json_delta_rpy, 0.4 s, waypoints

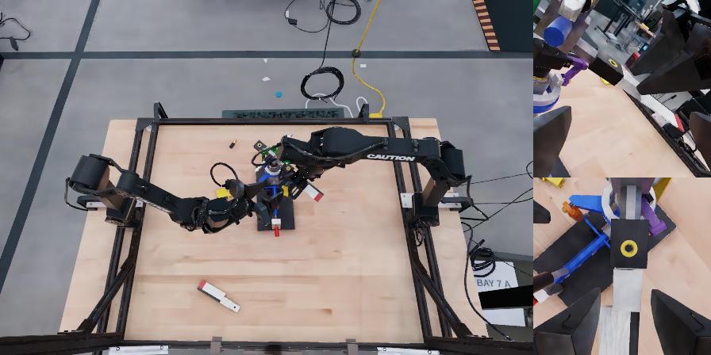R 75 -74 190, 20 26 -95, 76 -65 -1, 35. L 33 3 183, 56 -82 -15, -63 -53 57, 79. Camera -300 -2 1023, 40 2 -92, 1 -100 -2

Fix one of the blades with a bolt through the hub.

{"right": {"position": {"x": 8.1, "y": -21.5, "z": 40.3}, "rotation": {"roll": -0.2, "pitch": 0.3, "yaw": -0.4}, "grip": 0.62}, "left": {"position": {"x": -0.9, "y": -0.3, "z": 0.0}, "rotation": {"roll": 0.1, "pitch": -0.3, "yaw": -0.1}, "grip": 1.00}}
